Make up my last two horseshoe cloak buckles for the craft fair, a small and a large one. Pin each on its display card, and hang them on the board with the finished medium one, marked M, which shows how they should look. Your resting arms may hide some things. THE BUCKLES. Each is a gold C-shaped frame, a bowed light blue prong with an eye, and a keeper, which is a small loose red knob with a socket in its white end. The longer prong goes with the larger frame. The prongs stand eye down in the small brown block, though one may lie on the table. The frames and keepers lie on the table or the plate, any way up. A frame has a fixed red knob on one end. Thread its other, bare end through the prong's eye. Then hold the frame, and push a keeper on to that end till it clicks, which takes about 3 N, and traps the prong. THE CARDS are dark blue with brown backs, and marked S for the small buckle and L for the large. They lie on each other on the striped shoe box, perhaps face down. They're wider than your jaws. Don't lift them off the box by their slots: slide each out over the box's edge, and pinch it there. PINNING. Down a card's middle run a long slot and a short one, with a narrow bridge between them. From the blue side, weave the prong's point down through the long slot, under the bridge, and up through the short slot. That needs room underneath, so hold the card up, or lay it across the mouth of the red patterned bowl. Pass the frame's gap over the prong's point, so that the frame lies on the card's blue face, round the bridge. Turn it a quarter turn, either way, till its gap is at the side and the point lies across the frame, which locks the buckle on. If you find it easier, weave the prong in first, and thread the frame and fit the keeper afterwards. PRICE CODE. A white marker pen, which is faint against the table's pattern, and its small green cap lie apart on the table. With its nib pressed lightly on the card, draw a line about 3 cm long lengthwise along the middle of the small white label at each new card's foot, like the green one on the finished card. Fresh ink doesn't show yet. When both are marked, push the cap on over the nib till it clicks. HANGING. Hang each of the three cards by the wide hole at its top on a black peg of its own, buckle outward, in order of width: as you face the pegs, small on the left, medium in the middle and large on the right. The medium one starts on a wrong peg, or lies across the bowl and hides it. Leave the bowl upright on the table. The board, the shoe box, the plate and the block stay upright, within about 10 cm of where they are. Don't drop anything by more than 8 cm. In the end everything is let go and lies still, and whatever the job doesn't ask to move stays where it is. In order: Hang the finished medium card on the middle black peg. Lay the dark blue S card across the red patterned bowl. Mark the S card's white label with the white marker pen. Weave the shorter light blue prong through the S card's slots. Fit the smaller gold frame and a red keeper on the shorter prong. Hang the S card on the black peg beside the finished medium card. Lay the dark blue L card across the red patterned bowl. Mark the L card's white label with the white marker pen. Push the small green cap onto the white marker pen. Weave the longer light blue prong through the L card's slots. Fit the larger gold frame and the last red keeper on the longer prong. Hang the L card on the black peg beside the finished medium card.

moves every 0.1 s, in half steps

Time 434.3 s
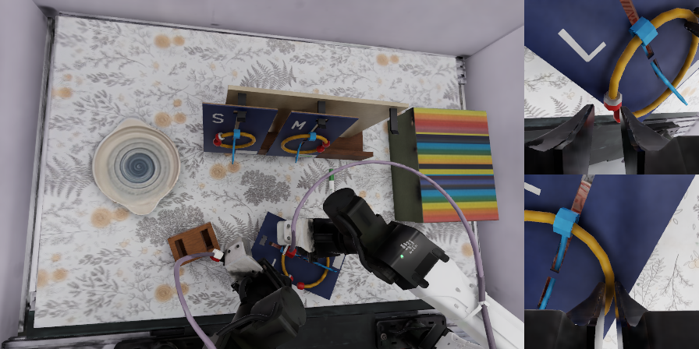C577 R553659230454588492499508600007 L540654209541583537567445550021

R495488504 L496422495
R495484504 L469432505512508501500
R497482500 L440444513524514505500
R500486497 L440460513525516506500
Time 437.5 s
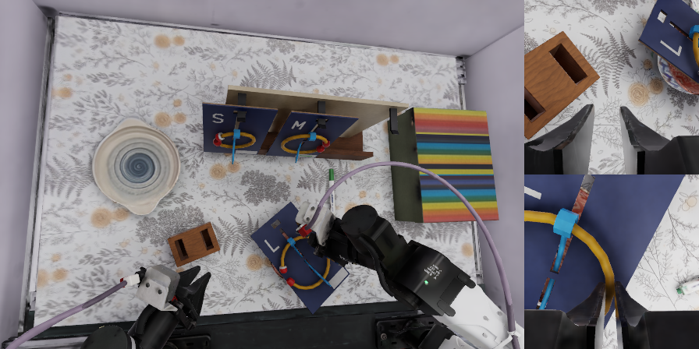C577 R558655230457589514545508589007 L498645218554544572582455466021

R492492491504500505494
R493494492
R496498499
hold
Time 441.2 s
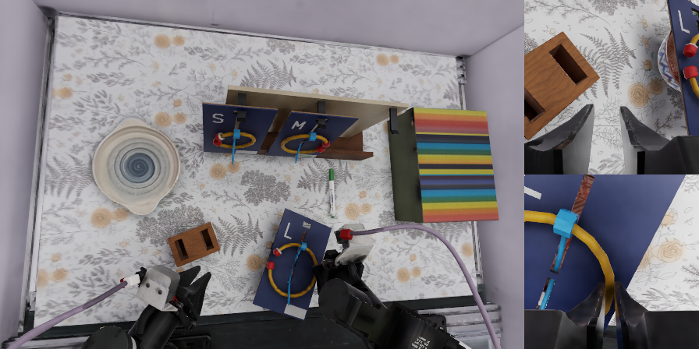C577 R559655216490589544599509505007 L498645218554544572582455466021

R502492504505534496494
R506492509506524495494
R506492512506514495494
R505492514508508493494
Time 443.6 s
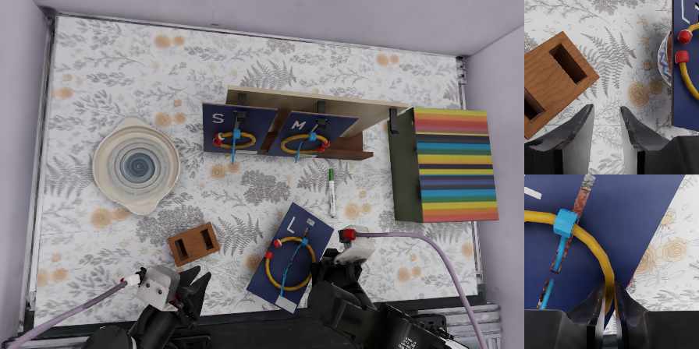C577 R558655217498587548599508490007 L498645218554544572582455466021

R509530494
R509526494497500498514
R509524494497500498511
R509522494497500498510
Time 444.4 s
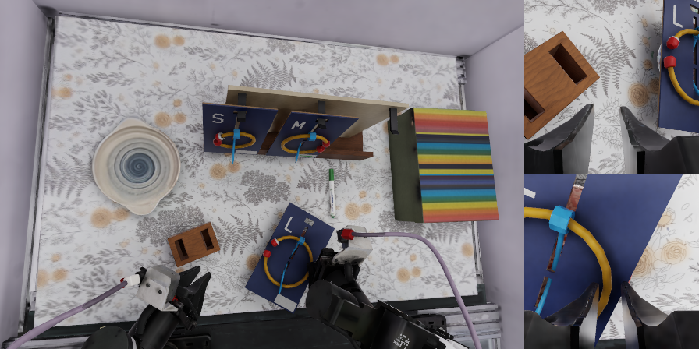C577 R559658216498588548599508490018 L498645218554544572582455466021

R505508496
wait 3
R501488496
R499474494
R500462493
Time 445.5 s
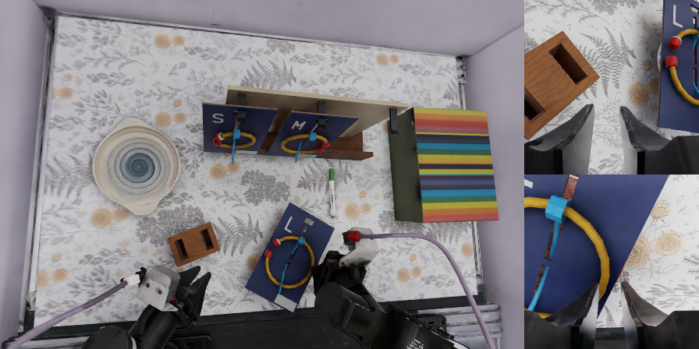C577 R562655215493589546599513490018 L498645218554544572582455466021

R518470509488490556500
R508482509489488559506
R492486507491484563506
R486488505494482565508
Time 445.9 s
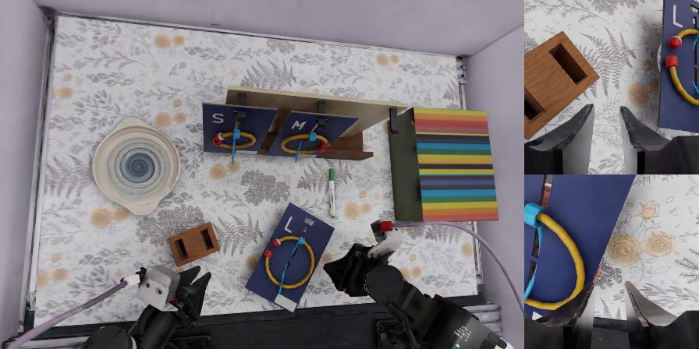C577 R568656216473588539593535488023 L498645218554544572582455466021

R484484505494482568500
R482480507498480570506
R480476510500480570500
R481476509504478572506
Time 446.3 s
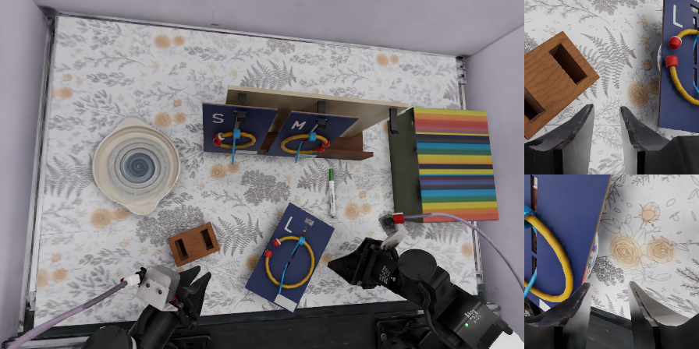C577 R572660217450580534581557485029 L498645218554544572582455466021

R481474509506478572500
R482472511510478574500
R482468514512478574500
R483470520512478574500
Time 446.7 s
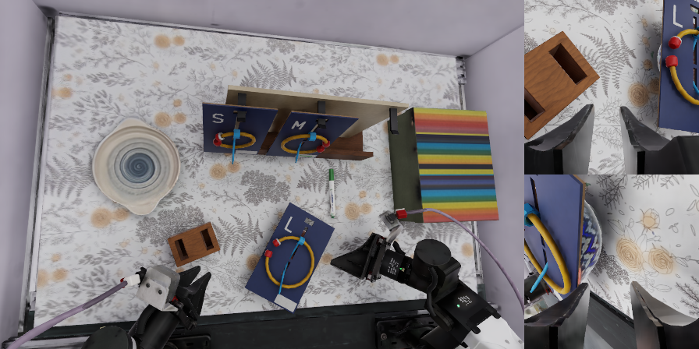C577 R574663217429563531562577484032 L498645218554544572582455466021

R486470522513478570500
R483462520516480559500
R481454519520480550500
R481452519521482543500
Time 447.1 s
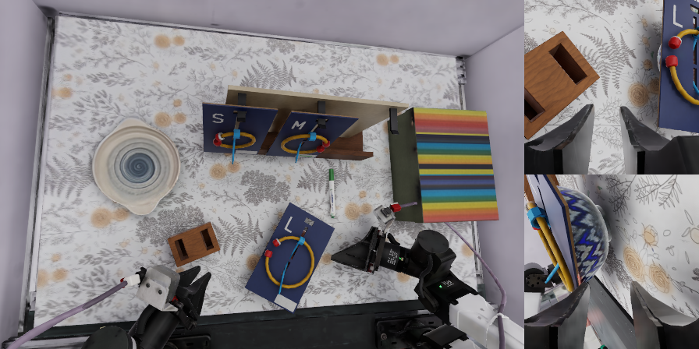C577 R574665220416546528544589485032 L498645218554544572582455466021

R489460519518484536500
R495472514513488532500
R499476512512488531500
R499478512510488530500
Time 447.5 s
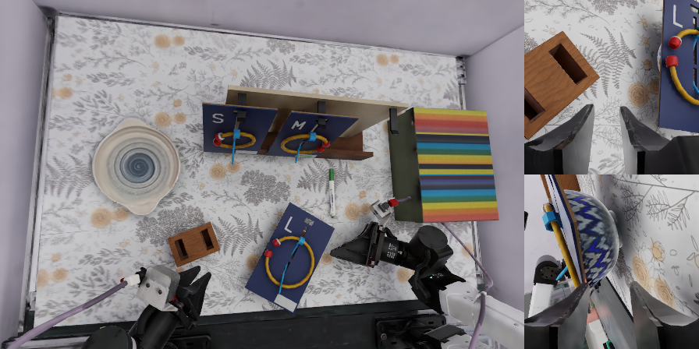C577 R574666222411536527534593487032 L498645218554544572582455466021

R498474509511490526500
R496468505513490520500
R496464502514490515500
R497470500512492511500
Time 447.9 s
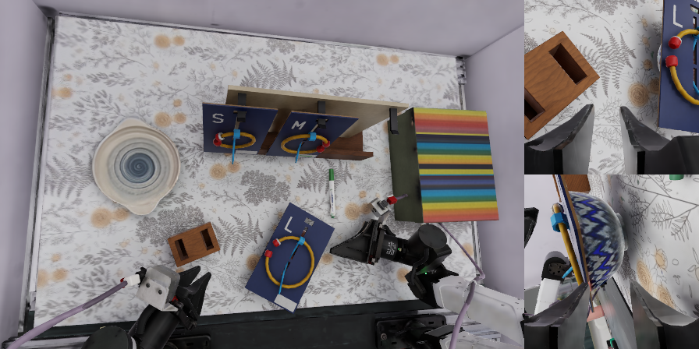C577 R573665223408531526529595489032 L498645218554544572582455466021

R498476499507492510500
R500478500506494509500
R500482500505494506500
R500490500502496504500
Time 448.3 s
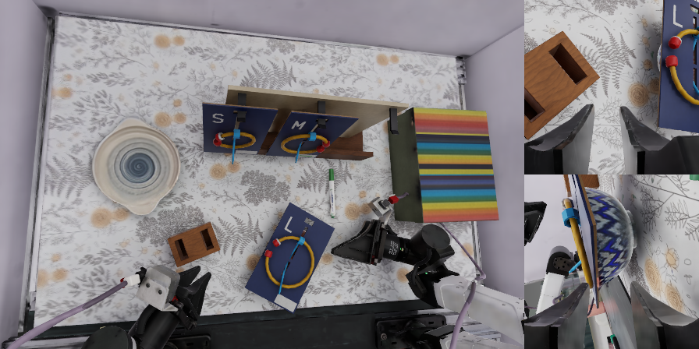C577 R573663223407527525525596492032 L498645218554544572582455466021

R497494500
R498496503
R499498504
R499498504
R499498504
R499498504
R499498504
R499498504
R499498504
R499498504
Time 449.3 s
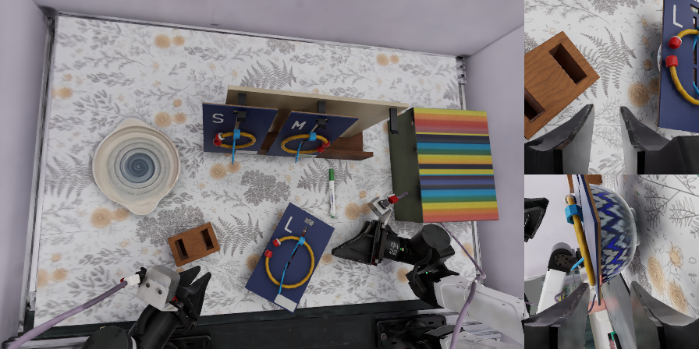C577 R573662223406526524525597492032 L498645218554544572582455466021

hold
hold
hold
hold
R493502510
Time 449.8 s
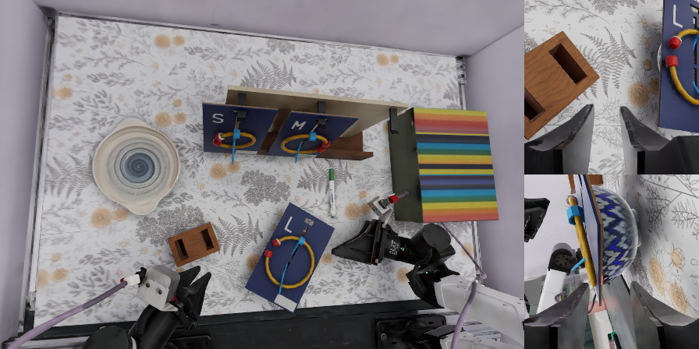C577 R573662223406526524525597493032 L498645218554544572582455466021

R485502516
R477502525
R475508527
R471512519
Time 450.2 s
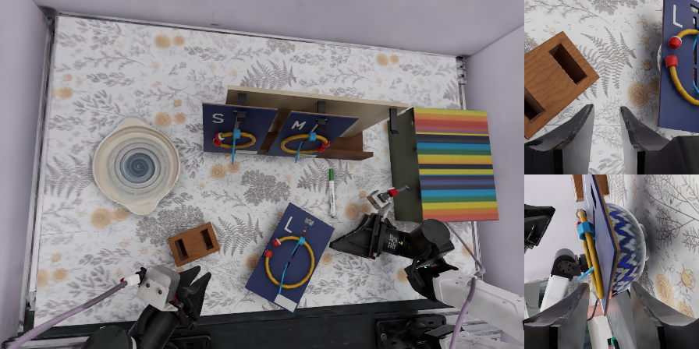C577 R571661227406525525524597495032 L498645218554544572582455466021

R474514515
R476512512
R482512507
R484512505
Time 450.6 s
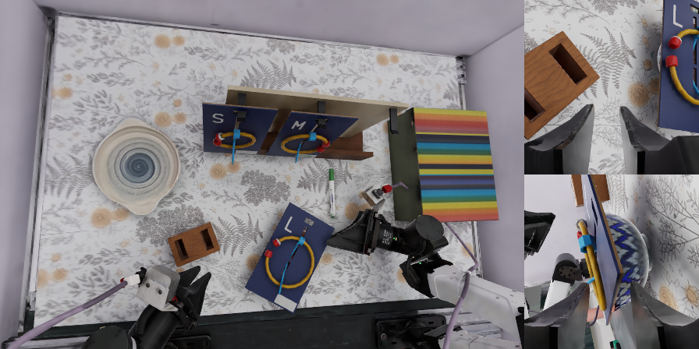C577 R568661229406525524525597493032 L498645218554544572582455466021

R482512507
R480512507
R478510509
R484510505
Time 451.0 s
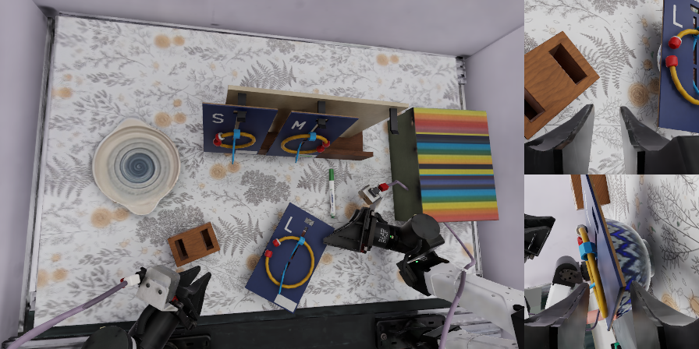C577 R566661230406526524525597493032 L498645218554544572582455466021

R488510503
R492510501
R494512501
R493512500
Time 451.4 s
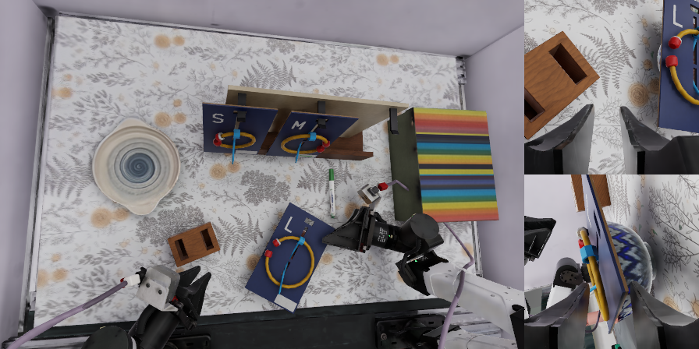C577 R566661230407526525525597492032 L498645218554544572582455466021

R493512500
R496508499
R497502500
hold
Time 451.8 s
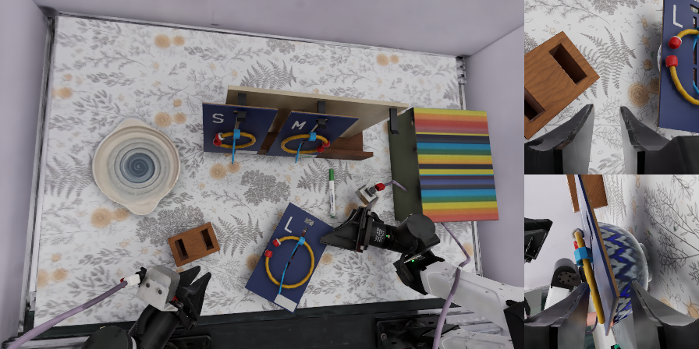C577 R565662230407526525525596492032 L498645218554544572582455466021

hold
hold
hold
hold
R498490499502500501493
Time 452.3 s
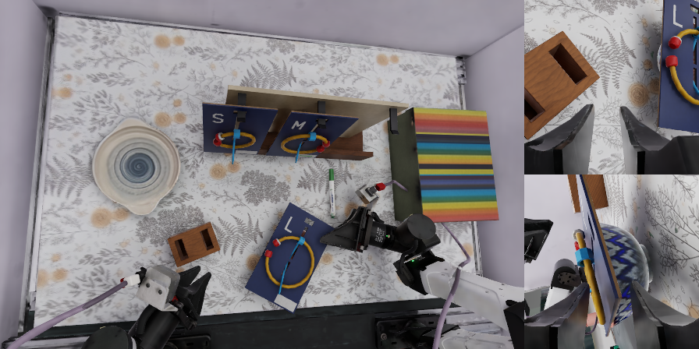C577 R565662230407526525525597492032 L498645218554544572582455466021

R497480500502500501493
R497470500502500501486
R497462500502500501490
R496456502500500500486
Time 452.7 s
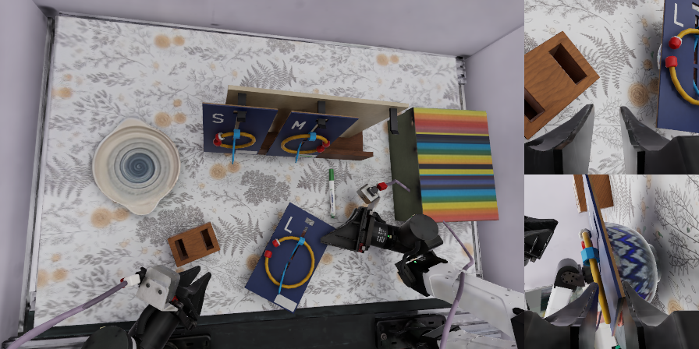C577 R564659231407525525524597494016 L498645218554544572582455466021

R496458499500500500491
R497472498498500499485
R500484497497500498491
R502494497
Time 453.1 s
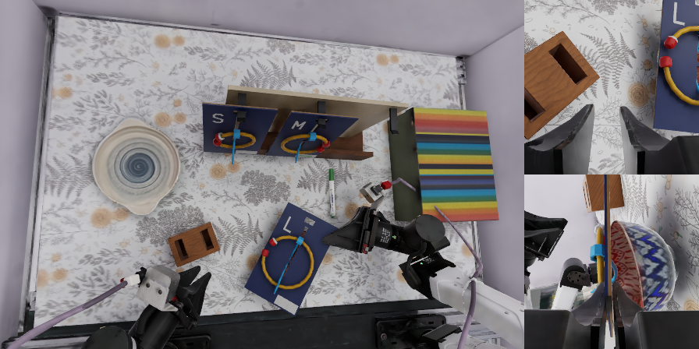C577 R563655231407525525524597494004 L498645218554544572582455466021

R502496497
R502496497
R502496497
R502496497
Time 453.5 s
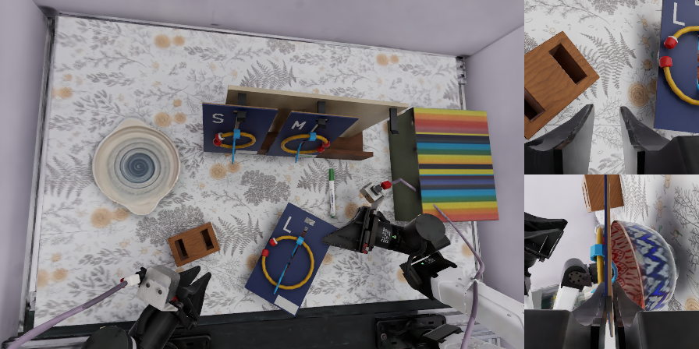C577 R564655231407526525525597493004 L498645218554544572582455466021

R501498498
R501498498
hold
hold
R504470505 L523468519494490498500
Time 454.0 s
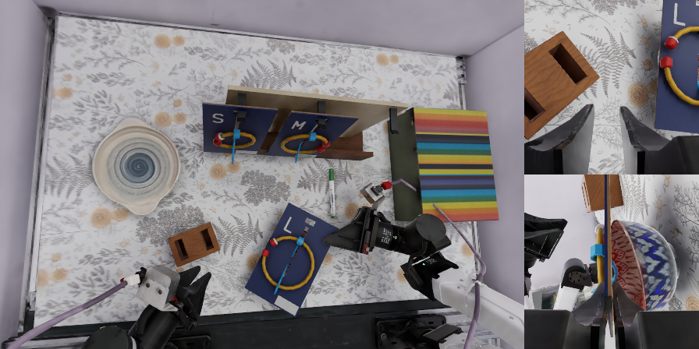C577 R564655231407527525526596492004 L498645218554544572582454466021

R506440509504498501497 L547436540490478497500
R513428520514496501497 L560414554490470497500
R514428528524492501497 L542402574495454496500
R522448531526490499497 L522410581498442493500
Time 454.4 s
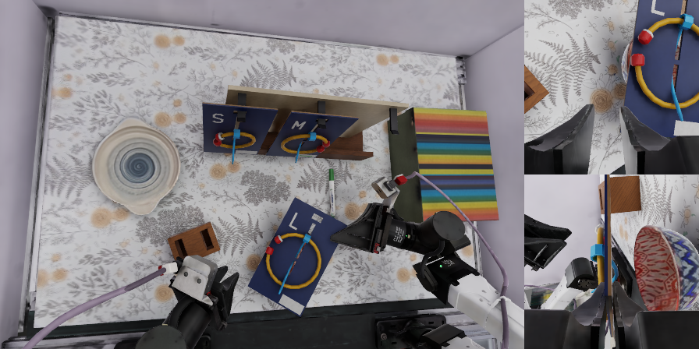C577 R564644234407524526526597502004 L511636220554550567582452470021

R517478518514490498497 L500438567499448494500
R518476516517488498497 L509436562503450492500
R520466517523486499497 L522430558506452492500
R523452527530484500497 L539418561508452493500
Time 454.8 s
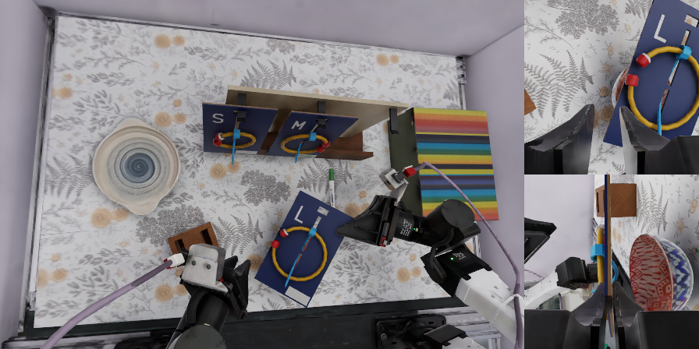C577 R566643237407526525529595509004 L515632225544553573585450485021

R526444532534484501497 L550414564509452492500
R526444529536482499497 L544418565510446490500
R527450525533482499497 L542424561510446490500
R529454521534482498497 L544422555512446487500
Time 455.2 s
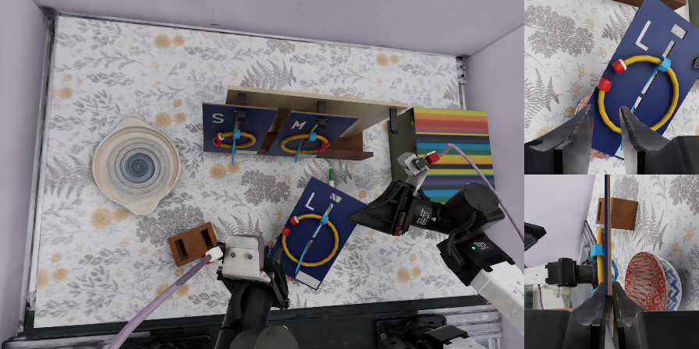C577 R571635244406523525530591529004 L529622231533553578586448498021

R531456523534482498497 L545426553512446487500
R531458523532482497497 L543428549514446488500
R531460523532482497497 L545432546516446489500
R531464523530482497497 L545436543516446489500
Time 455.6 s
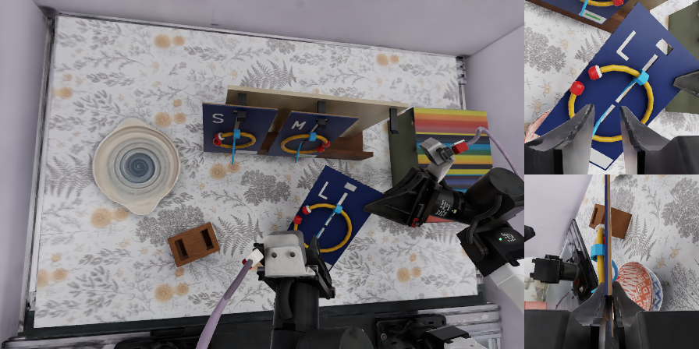C577 R575627250405521524531583547004 L541614236522549585582444511021

R532472521527482497497 L543440542516446492500
R537478527531482495497 L517452535515456494500
R544480535535480493497 L491466526512466497500
R549484539538478493497 L470478517510476500500
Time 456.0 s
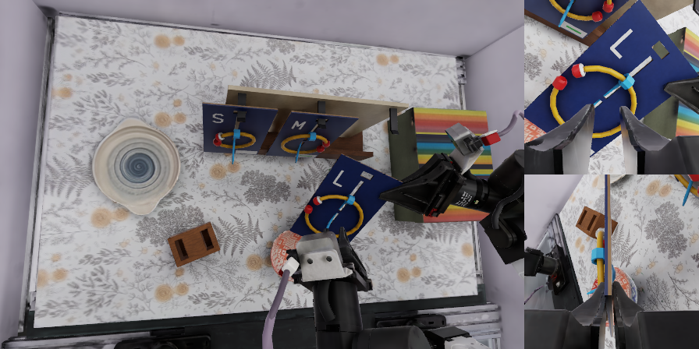C577 R580621256405522523532570564004 L549610239512546588578441520021

R550488540540476493497 L470478513509482502500
R549500534540476493497 L476478512507486500500
R546508529538476493497 L479478512507488500500
R543512527538476493497 L483478510507490500500
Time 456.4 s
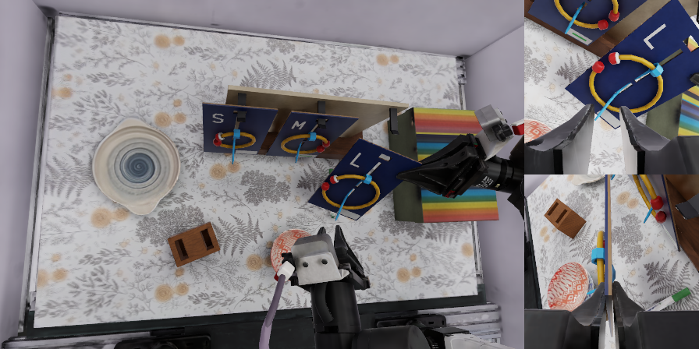C577 R587619264405524522531552579004 L547610239508545589578441522021

R538512526536476495497 L487482508506492499500
R526510515527480500497 L491488506504494501500
R520510510522480504497 L493494502
R515508506518482506497 L496498502
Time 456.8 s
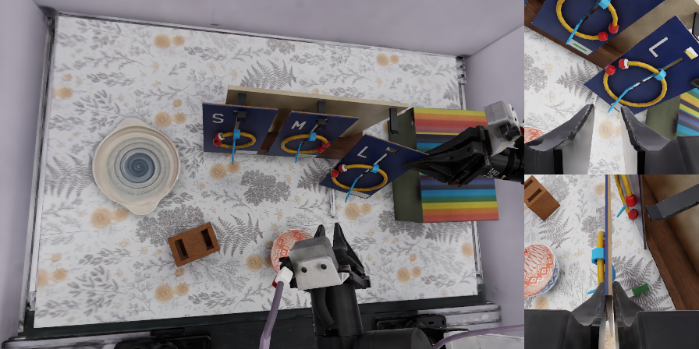C577 R593620270406528518527532591004 L546608241505542591577441523021

R513502512517484508497
R513500510514488508497
R508500509506492512497
R504498511500494513497
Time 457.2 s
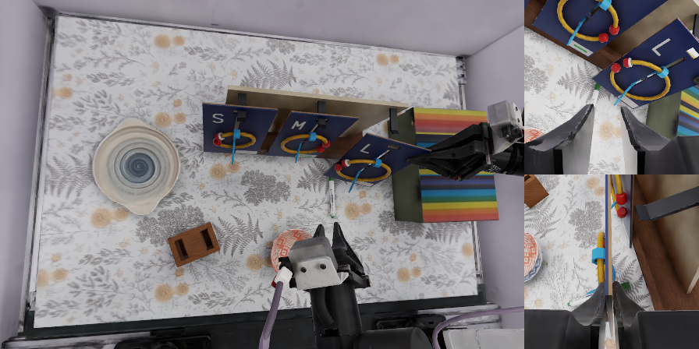C577 R594621272406529517524522595004 L545607241504542591577441524021

R502498514496496515497
R501498516494496515497
R500496513494496515497
R501496508494496515497
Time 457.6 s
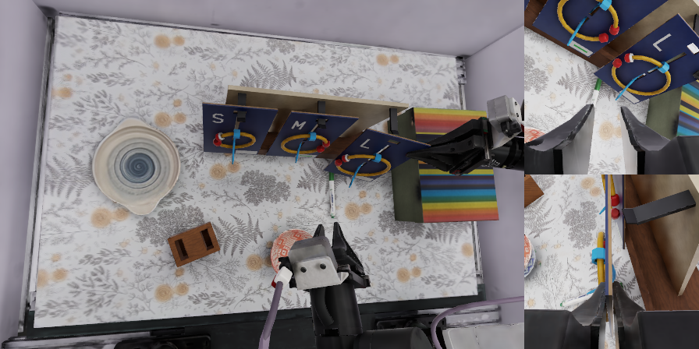C577 R595621275406530517523521595004 L545607241504542591577441524021

R500496503492496517497
R501496498491498516497
R500496497491498516497
R501496498491498516497
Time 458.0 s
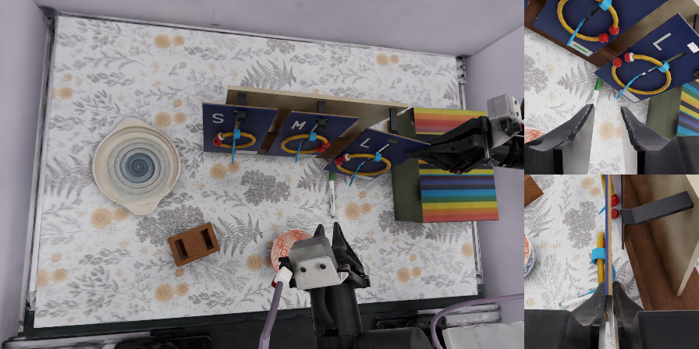C577 R595621275406529516523521595004 L545607241504542591577441524021

R501496498491498516497
R501496498492498514497
R497496498494498511497
R495492496497498508497
